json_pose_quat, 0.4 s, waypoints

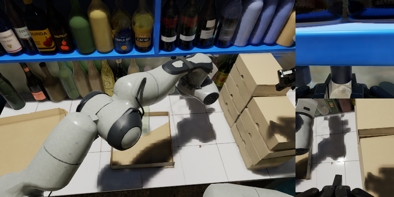R 330 -460 481, 31 13 -94, 0 -99 -14, 0. L 742 -250 273, 98 9 -18, 9 -100 -1, 31. Camera -110 -21 962, 64 -1 -77, -2 -100 0
{"right": {"position": [0.330, -0.460, 0.481], "rotation": [0.068, -0.986, 0.011, -0.154], "gripper": 0.000}, "left": {"position": [0.742, -0.250, 0.273], "rotation": [0.032, -0.769, -0.031, -0.638], "gripper": 0.031}}

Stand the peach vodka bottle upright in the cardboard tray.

{"left": {"position": [0.633, -0.235, 0.283], "rotation": [0.029, -0.766, -0.033, -0.641], "gripper": 0.000}}
